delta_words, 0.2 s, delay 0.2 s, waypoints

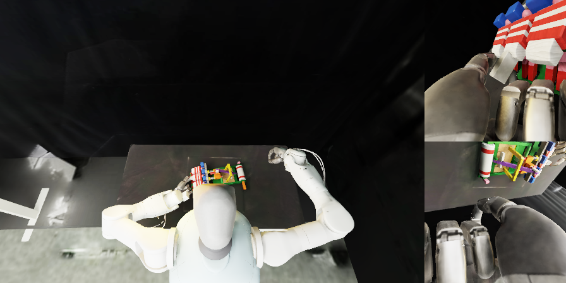R 354 1119 588, -44 90 -2, -38 -21 -90, 0, tips -29 -94 192, -28 -96 194, -18 -76 102, 2 -77 94, 20 -85 82. L -131 1300 537, 64 1 77, -1 100 -1, 33, tips -48 79 196, -46 120 197, -20 77 100, 0 79 94, 18 86 83. Camera 1366, 1 84 54, 100 -1 0

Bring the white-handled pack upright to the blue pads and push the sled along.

R down 1 tipaway 0t500500500i500500500r500500500 L left 42 up 4 near 17 tipaway 0 open 3t500501500i500499500m500500500r500500500l500500500
